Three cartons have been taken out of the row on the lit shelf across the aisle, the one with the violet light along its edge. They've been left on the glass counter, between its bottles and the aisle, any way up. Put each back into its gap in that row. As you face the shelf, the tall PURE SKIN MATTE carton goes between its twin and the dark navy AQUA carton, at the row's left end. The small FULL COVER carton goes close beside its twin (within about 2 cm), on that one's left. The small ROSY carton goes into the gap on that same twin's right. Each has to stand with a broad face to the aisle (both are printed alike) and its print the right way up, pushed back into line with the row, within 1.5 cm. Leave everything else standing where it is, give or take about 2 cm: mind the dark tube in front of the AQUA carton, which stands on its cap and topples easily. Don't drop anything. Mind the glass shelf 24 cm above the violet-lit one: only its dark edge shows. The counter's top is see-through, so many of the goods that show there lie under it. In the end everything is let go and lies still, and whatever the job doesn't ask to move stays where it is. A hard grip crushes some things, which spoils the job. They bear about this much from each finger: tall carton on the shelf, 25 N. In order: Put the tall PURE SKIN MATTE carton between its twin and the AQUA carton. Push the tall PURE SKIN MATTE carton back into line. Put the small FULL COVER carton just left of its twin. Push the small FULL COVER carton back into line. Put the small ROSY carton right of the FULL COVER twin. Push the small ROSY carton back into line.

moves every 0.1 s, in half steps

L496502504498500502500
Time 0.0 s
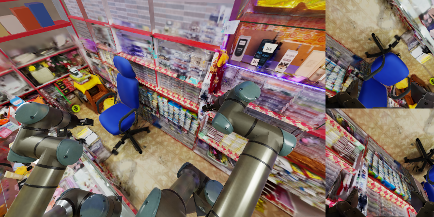C548 R569642371495587550401500489087 L385646348492588546401498488087

L485504515496502506500
L468510532489504513500
L447518549485506519500
L428530563478508525500
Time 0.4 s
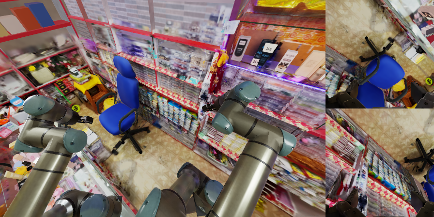C548 R569642371495587550401500489087 L378648355485591540401488491087

L407542572472510526500
L388556579466514528500
L369572577460516527500
L353588574454518527500
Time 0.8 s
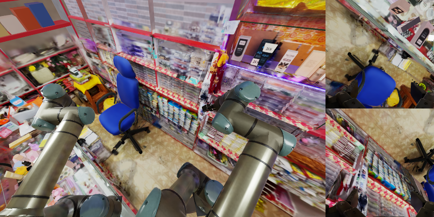C548 R569642371495587550401500489087 L357660369472594521405470505087

L335606565450520523500
L324624552447522516500
L313640534445522510500
L313650515443522506500
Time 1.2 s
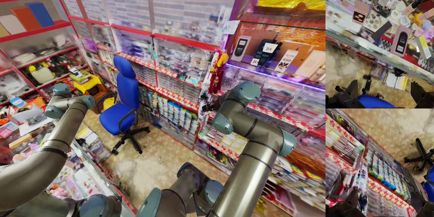C548 R569642371495587550401500489087 L324683378463593493410466529087

L316660496444522500500
L325664476446522494500
L338662461451520491500
L357652448457516489500
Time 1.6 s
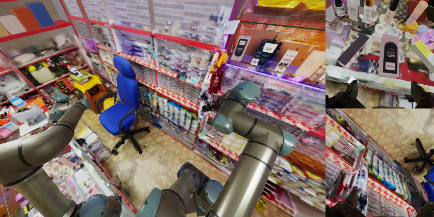C548 R569642371495587550401500489087 L293712373463587468415483550087

L379636446463514487500
L403614447469512488500
L431586457477510490500
L460554471486506493500
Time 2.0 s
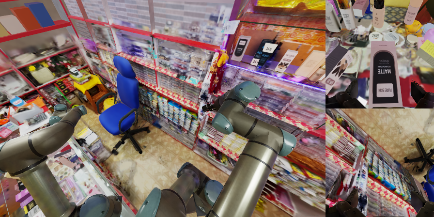C548 R569642371495587550401500489087 L276732365466582454418498558087

L483524487494502498500
L494506498
hold
hold
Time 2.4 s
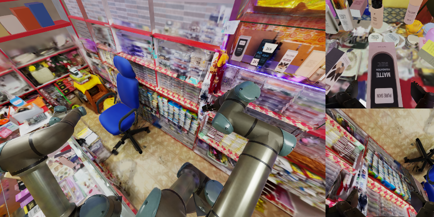C548 R569642371495587550401500489087 L275734364467582453419500558087

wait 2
L496506496500498500500
L495512492500494498500
L491522487
L489526485
L489528483
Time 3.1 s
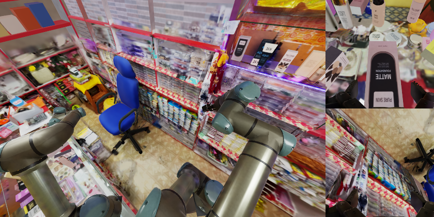C548 R569642371495587550401500489087 L273737362468582453417500556087

L489528481
L491522485
L493518487
L493518487
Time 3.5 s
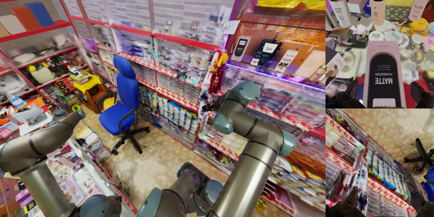C548 R569642371495587550401500489087 L271741360468582453417500556087

L497514490500500500473
L498506494500500500473
L500500498500500500474
L498498500500500500488
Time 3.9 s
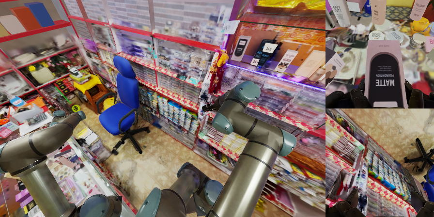C548 R569642371495587550401500489087 L271743359468582453417500556061

hold
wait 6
L500488500
L500476500
L500448500
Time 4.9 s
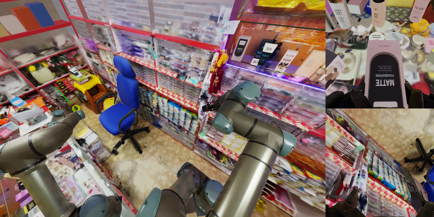C548 R569642371495587550401500489087 L271740358468582452417501556061

L500430500
L500418500
L500420500
L500450502
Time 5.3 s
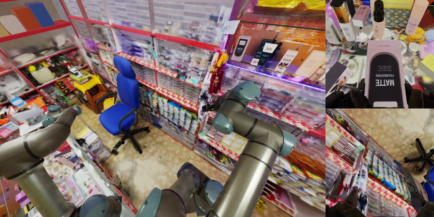C548 R569642371495587550401500489087 L271726358468582452417501556061

L500478502
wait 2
L507494509504500500500
L528482530514500499500
L564460562528500496500
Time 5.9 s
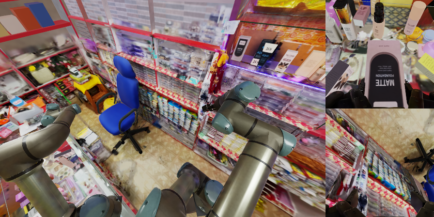C548 R569642371495587550401500489087 L274723362469585457417498556061

L602436595543502491500
L636412619553504488500
L669388636563506482500
L703360642572510475500
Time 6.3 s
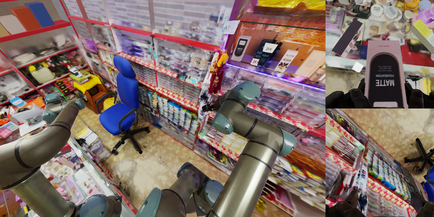C548 R569642371495587550401500489087 L300706384477597490418486555061

L731332638576516469500
L655386583550514479500
L670374568550518477500
L711342558556524470500
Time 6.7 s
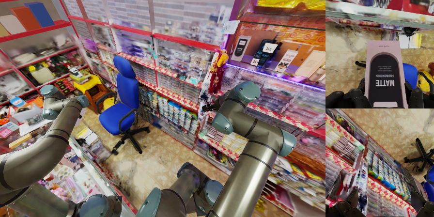C548 R569642371495587550401500489087 L334681401494596529421478556061

L685358547550522473500
L685352518546526471500
L711330492550534465500
L685350490544530471500
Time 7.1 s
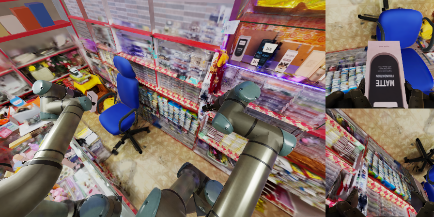C548 R569642371495587550401500489087 L372649405521579557427474563061

L671360463540530473500
L681350434542536471500
L658368438536532474500
L633388425530532478500
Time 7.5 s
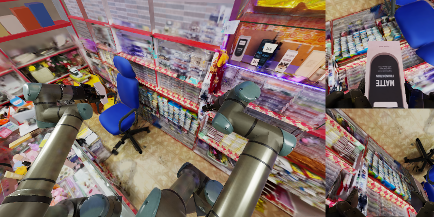C548 R569642371495587550401500489087 L401625395544559567435469570061

L628392412527532480500
L650370380534540476500
L605410403525530482500
L560448436515520489500
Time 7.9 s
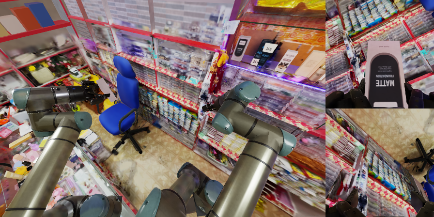C548 R569642371495587550401500489087 L423606377565540565446464576061

L526478472506508494500
L509496493
hold
hold
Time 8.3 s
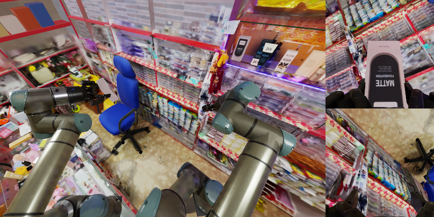C548 R569642371495587550401500489087 L425604375566538564447463577061

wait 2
R496498502
R487494509500500506500
R473486518499502512500
R458478527499504520500
R441470536496504526500
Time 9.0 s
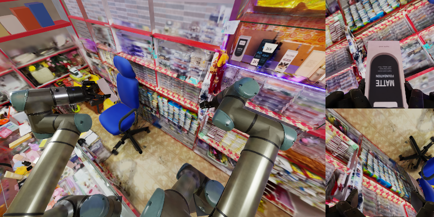C548 R563639375488586549401492491087 L425605375566538564447463577061

R427464543494506532500
R413460546489506537500
R399456547487508541500
R386454548483508543500
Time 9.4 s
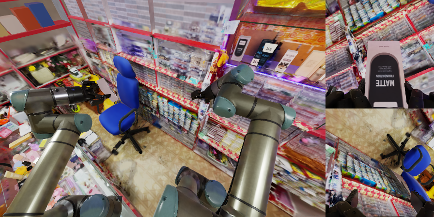C548 R547631383470584545405468497087 L425605375566538564447463577061

R372452550477508545500
R361452547471508546500
R351454542467508546500
R343456534461510543500
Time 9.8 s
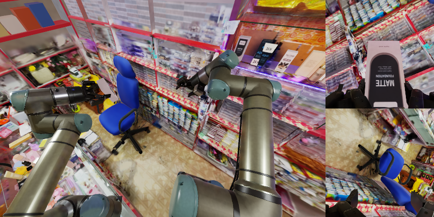C548 R521623392448579531419442510087 L425605375566538564447463577061

R338458527455508541500
R330460519451508539500
R329464511450508535500
R328468498446508528500
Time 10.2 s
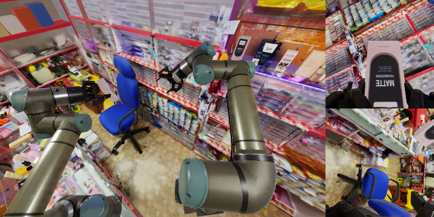C548 R490615395431571511436432534087 L425605375566538564447463577061

R330472491444506524500
R335476483445504520500
R343482475447504516500
R354486470447502512500
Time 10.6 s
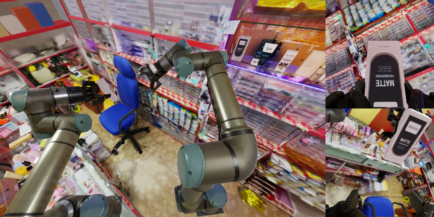C548 R460611391422562490445441559087 L425605375566538564447463577061

R366490467451502509500
R380492466456500505500
R398494467464500502500
R418496470470500500500
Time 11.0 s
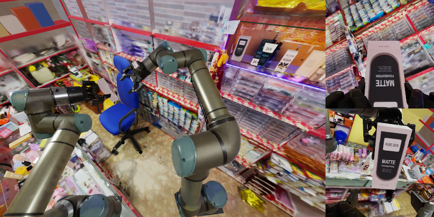C548 R439609385420555474447457573087 L425605375566538564447463577061

R441498478478500501500
R465500486486500501500
R484500495
R494500498
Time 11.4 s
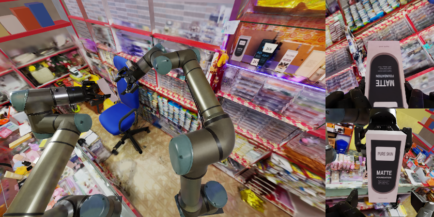C548 R433609383420552470447463577087 L425605375566538564447463577061

hold
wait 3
R480516495
R445540482498500498500
R432552473
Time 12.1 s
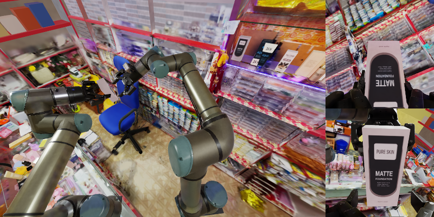C548 R427613381420552470447464577087 L425605375566538564447463577061

R455532481
R488512495
hold
hold
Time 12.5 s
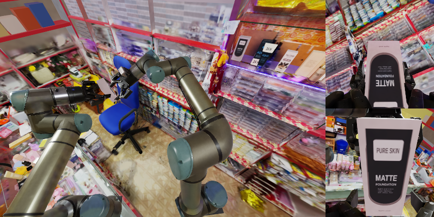C548 R423616379421553470447464577087 L425605375566538564447463577061

hold
hold
R500500500500500500473
R500500500500500500473
R500500500500500500473
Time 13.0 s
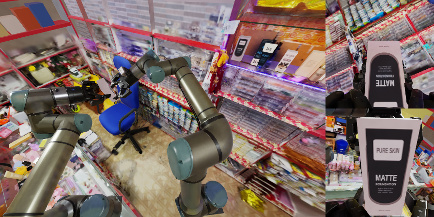C548 R423616379421553470447464577066 L425605375566538564447463577061

R500500500500500500489
hold
hold
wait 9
L500500500500500500526
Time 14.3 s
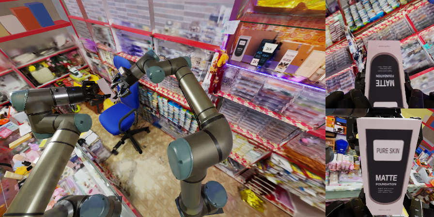C548 R423616379421553470447464577061 L425605375566538564447463577061

L500500500500500500526
L500500500500500500526
L498500500500500500515
hold
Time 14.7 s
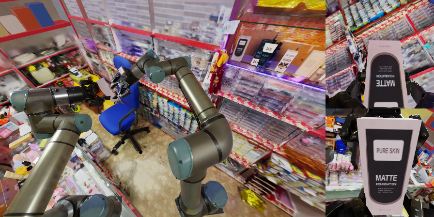C548 R423616379421553470447464577061 L425605375567538564447463577087

hold
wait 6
L484474477
L465448452
L453426431
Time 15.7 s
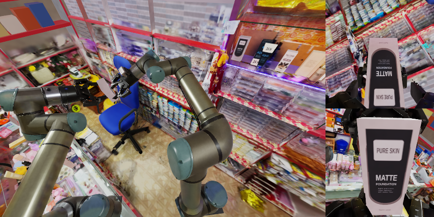C548 R423616379421553470447464577061 L421599370566538564447464577087

L452428433
L471454458
L489480481
L502500498
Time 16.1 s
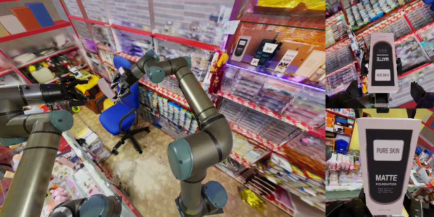C548 R423616379421553470447464577061 L416592363567538564447463577087

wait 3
R506500504500502498500
R521498517500508496500
R544494537498516494500
R568488557499526492500
R593486572497536490500
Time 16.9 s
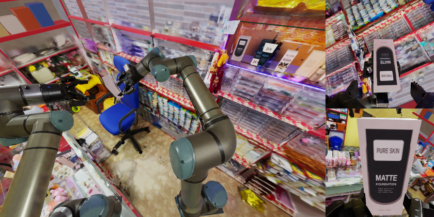C548 R432615387420556478455467583061 L416592363567538564447463577087

R617484584497544488500
R640482592497552488500
R660480597497558488500
R682476596495566490500
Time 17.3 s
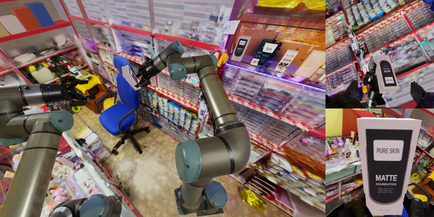C548 R458612404422562504483472595061 L416592363567538564447463577087

R700472592493572491500
R717470583492580493500
R730468572494584494500
R739466556496588498500
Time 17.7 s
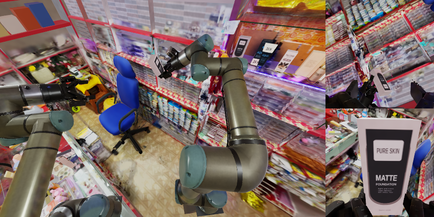C548 R499607419436566539531476592061 L416592363567538564447463577087

R746462539498590502500
R749458519502594506500
R747456499503594508500
R740456478507594511500
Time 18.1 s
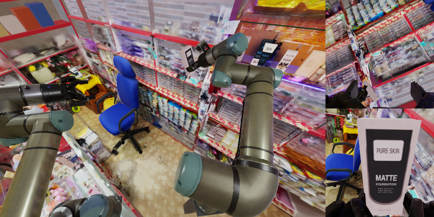C548 R545599422467564569578478558061 L416592363567538564447463577087

R729454459511590513500
R716454444515588513500
R699454431517584513500
R680458422519578515500
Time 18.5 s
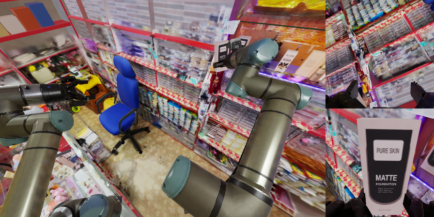C548 R584591412506556583598483505061 L416592363567538564447463577087

R658460414521570513500
R636464413521564511500
R612466417521556509500
R591470426520548507500
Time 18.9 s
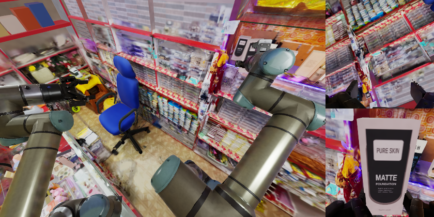C548 R609584397535546582593492464061 L416592363567538564447463577087

R570476439518536505500
R549484453512526505500
R528490470508516503500
R511496487504508502500
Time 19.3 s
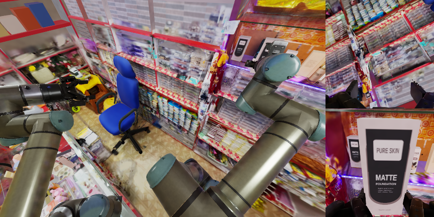C548 R617581389547541578586498450061 L416592363567538564447463577087

R502500496
hold
hold
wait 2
R507500513
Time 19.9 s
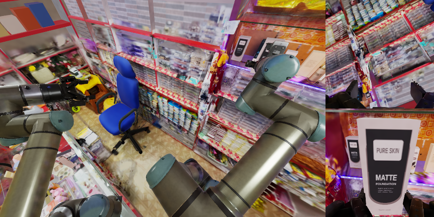C548 R617581389547541578586498449061 L416592363567538564447463577087

R529504548
R555512602
R570526651
R568546687
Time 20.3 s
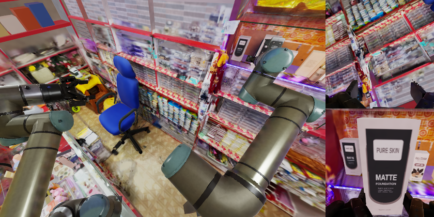C548 R627584408547541578586498449061 L416592363567538564447463577087

R550564704502500500500
R531576699
R513574667
R503554610
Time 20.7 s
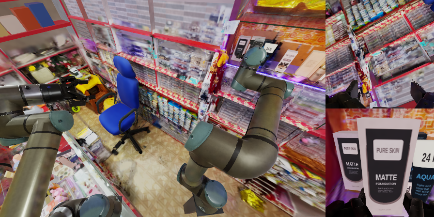C548 R633597442547540578586499449061 L416592363567538564447463577087

R499526550
R499506512
hold
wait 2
R506508506500498498500
